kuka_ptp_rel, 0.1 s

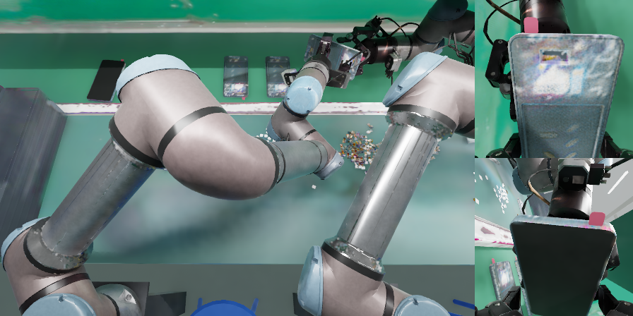R joints 62 -22 38 -18 -35 -71, 715 -286 132, -11 99 -1, 29 4 96, 88. L joints 36 -34 81 -199 -63 -108, 722 -258 127, 84 -37 -41, -41 8 -91, 87. Camera 73 0 780, 42 1 -91, 1 -100 -1

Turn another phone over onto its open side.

R: PTP_REL {A1 -0.16, A2 0.77, A3 -1.51, A4 0.37, A5 -0.09, A6 0.18}
L: PTP_REL {A1 0.12, A2 -0.51, A3 0.71, A4 0.18, A5 -0.34, A6 0.46}
L: GRIP(69.6)
